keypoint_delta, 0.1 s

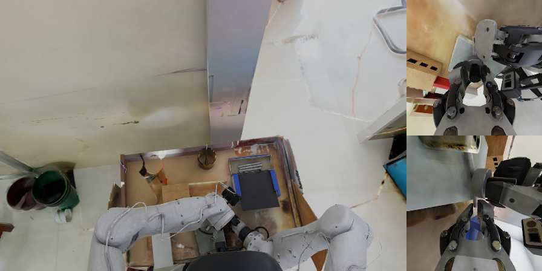R 85 1250 161, -61 47 63, -26 -88 40, 9. L 41 1214 133, 1 100 -1, 67 -2 -74, 25. Camera 1280, 0 93 38, 100 0 0

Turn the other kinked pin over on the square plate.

R498497499501498505503506500 L500506499484501519516500483
